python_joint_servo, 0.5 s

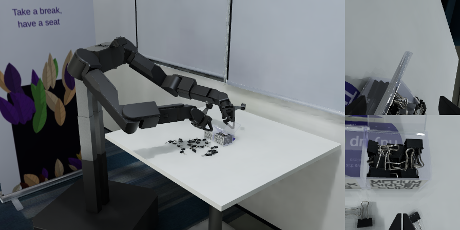R joints -55 17 67 -70 -47 5 41, 583 17 95, 51 51 -69, 79 -60 14, 1. L joints 53 -18 -39 41 97 4 -49, 670 136 93, 48 -71 -52, 5 -57 82, 60. Camera 987 -1670 802, -32 88 -34, 94 34 0
right.servo_j([-0.958, 0.293, 1.177, -1.221, -0.814, 0.090, 0.721])
right.gripper.move(0.001)
left.servo_j([0.922, -0.309, -0.686, 0.723, 1.697, 0.069, -0.863])
left.gripper.move(0.060)

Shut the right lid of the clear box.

right.servo_j([-0.845, 0.463, 1.111, -1.341, -0.873, 0.154, 0.503])
right.gripper.move(0.030)
left.servo_j([0.908, -0.349, -0.755, 0.809, 1.592, -0.011, -0.831])
left.gripper.move(0.050)
